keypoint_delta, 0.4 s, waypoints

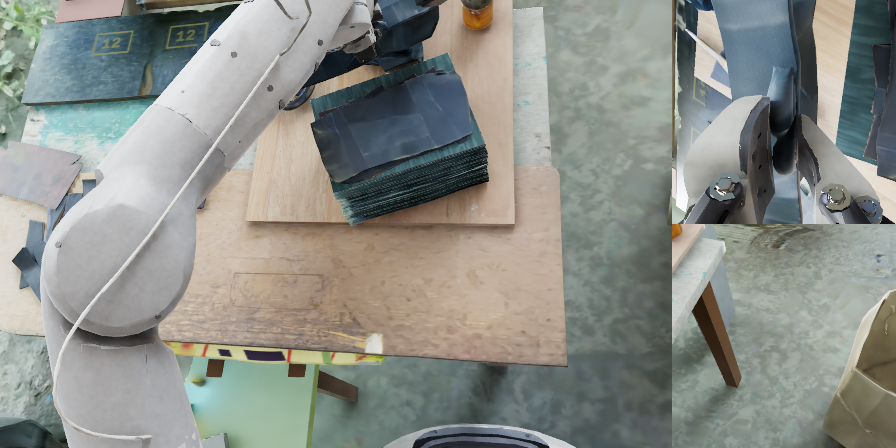R 362 576 278, -19 24 95, 98 -1 20, 126. L -125 647 520, 2 88 47, 22 46 -86, 10. Camera 867, -23 91 35, 97 25 0

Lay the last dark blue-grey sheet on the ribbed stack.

L517522422513512451517531438
